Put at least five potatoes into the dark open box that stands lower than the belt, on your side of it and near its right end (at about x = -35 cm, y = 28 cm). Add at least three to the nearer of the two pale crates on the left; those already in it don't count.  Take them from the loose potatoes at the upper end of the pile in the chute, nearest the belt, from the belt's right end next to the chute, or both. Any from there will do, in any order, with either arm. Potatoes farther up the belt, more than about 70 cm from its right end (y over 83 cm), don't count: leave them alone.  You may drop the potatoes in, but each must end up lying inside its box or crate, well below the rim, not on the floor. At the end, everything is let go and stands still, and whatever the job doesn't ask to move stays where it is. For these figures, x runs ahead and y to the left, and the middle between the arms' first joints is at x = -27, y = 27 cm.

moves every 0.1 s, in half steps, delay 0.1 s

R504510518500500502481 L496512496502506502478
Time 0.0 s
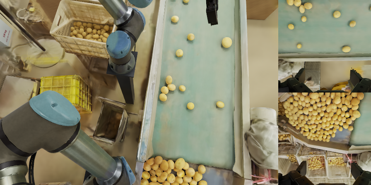C575 R541636167548587491515502599087 L570639367547588495513498599087

R508520534500500504481 L492522492502510502478
R516538566502500506482 L486544486506520504479
R522548584502500508500 L482556482506526506494
R530564612502500512500 L476574476510534508500
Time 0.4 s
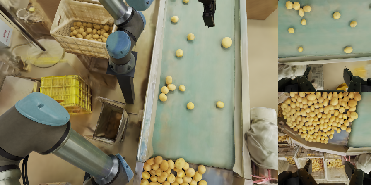C575 R543640175545589492515502599068 L568644365545589493521497598065

R532570622502500512500 L474580472510534508500
R532576630502500512500 L472586472510536508500
R532576630504500512500 L472588472510536510500
R532578630502500514500 L472588474510538510500
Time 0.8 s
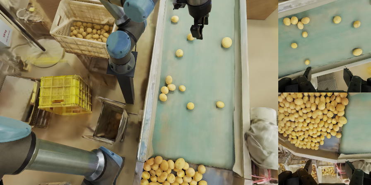C575 R549653197539592493515502599068 L564659361538592490543492590066

R534580630502500514500 L474588472510538508500
R532580628502500512500 L474588474510536508500
R532582628504500512500 L474588474510536508500
R530582628502500512500 L474588476510536510500
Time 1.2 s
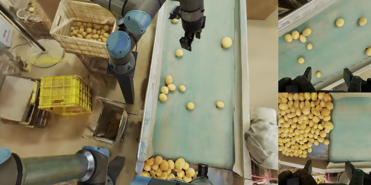C575 R555667221531595494515501599068 L559675356530595488563490577066

R532582628502500514500 L476590476510538510500
R532582626502500512500 L476590476510536510500
R532584624502500512500 L476590476510536508500
R532586624502500512500 L476590478510536508500
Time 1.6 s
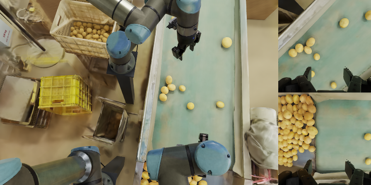C575 R561683244523597496515501599068 L554691351521597488580490559066

R532586624502500512500 L478592478510538508500
R530590622504500512500 L480592480510538510500
R530592620502500512500 L480592480510538510500
R530598618502500514500 L480594482510536510500
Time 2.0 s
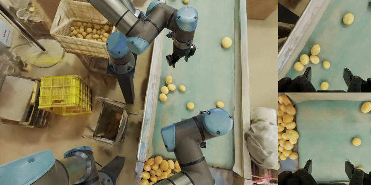C575 R566697264517599497515501599068 L551706348515598490591491541066

R528598616502500514500 L480594484510536508500
R526606612504500514500 L484594486510536510500
R526608608502500512500 L484592488510538510500
R522612594502500510500 L488590490510534510500
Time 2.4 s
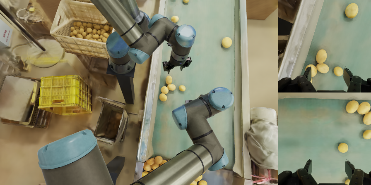C575 R572717288507600499515500599068 L547725344506600494599495515066

R520608582502500510500 L488584492510532506500
R512598556502500508500 L494572496508524506500
R510586540502500508500 L496560498506518504500
R502562520 L498542500502508502500
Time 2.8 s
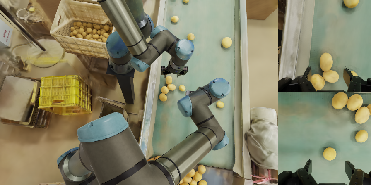C575 R575735301502600500515500599068 L546738343501600499600499498066

R502544512 L498528500
R500520504 L498512502
R498510502 L500506502
R498502500 L498500502
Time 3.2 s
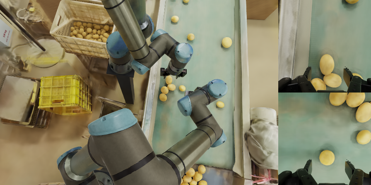C575 R576744303500600500515500599068 L545744343500600500600500494066

L500500500
hold
hold
hold
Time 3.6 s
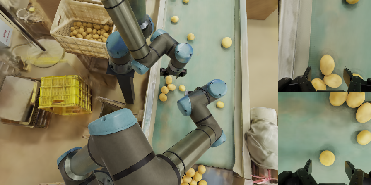C575 R576744303500600500515500599068 L545744343500600500600500494066

hold
R500524500 L500524500
R502548500 L502548500
R500568500 L500570502
R500570500 L500572502
R500556500 L498558502
